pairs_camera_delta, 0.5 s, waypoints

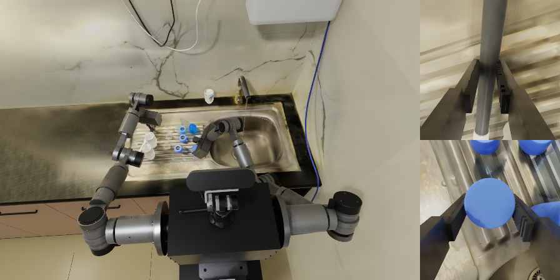R -78 50 1269, -44 34 83, 31 -81 49, 38. L -329 -66 1377, 7 40 91, 97 19 -15, 16. Camera 1314, -3 -53 -84

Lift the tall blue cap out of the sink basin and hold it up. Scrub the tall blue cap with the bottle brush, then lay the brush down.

R: position x=-2 y=+5 z=+4 rotation rx=-0.1 ry=-0.2 rz=+0.1 grip=-38 | L: position x=+2 y=+3 z=+5 rotation rx=+0.0 ry=+0.0 rz=+0.6 grip=-16
